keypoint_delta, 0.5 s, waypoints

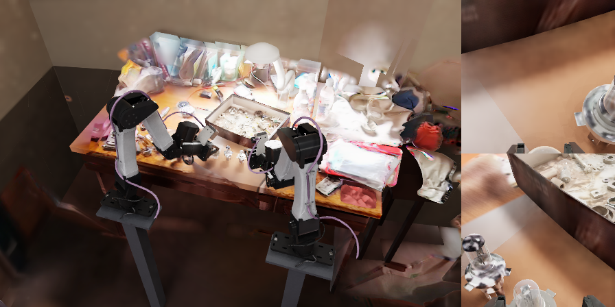R 73 945 1023, -45 27 85, 89 11 44, 31. L -67 985 1082, 68 49 54, 62 -1 -78, 16. Camera 1038, 0 68 73, 100 0 0

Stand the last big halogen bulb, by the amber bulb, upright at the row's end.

R511480477549517527560547489 L501515503494486523499485509
